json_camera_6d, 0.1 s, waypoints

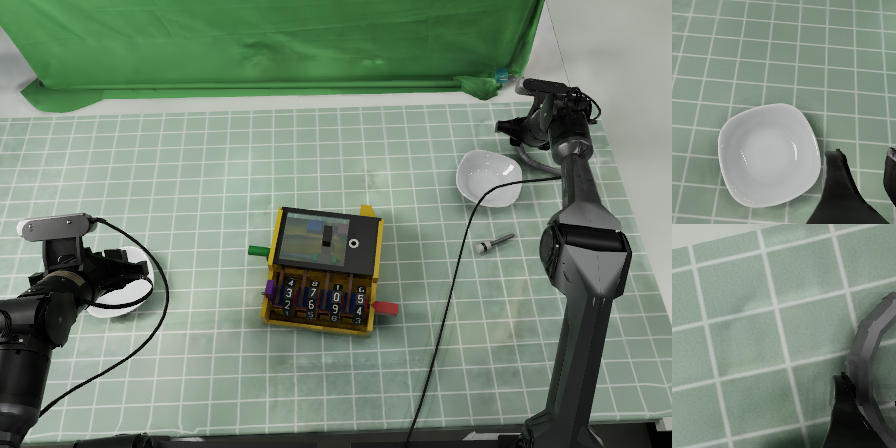R 385 -175 1009, 7 3 100, 98 16 -7, 32. L -328 49 710, -8 -24 97, 99 -11 5, 28. Camera 860, 0 -44 -90
{"right": {"position": [0.385, -0.175, 1.009], "rotation": [0.162, -0.987, 0.014, 0.984, 0.161, -0.070], "gripper": 0.032}, "left": {"position": [-0.328, 0.049, 0.710], "rotation": [-0.091, -0.965, -0.246, 0.993, -0.107, 0.052], "gripper": 0.028}}

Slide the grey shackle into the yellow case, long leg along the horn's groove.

{"right": {"position": [0.385, -0.175, 1.021], "rotation": [0.162, -0.987, 0.008, 0.985, 0.161, -0.070], "gripper": 0.032}, "left": {"position": [-0.328, 0.049, 0.710], "rotation": [-0.080, -0.966, -0.245, 0.994, -0.096, 0.051], "gripper": 0.029}}
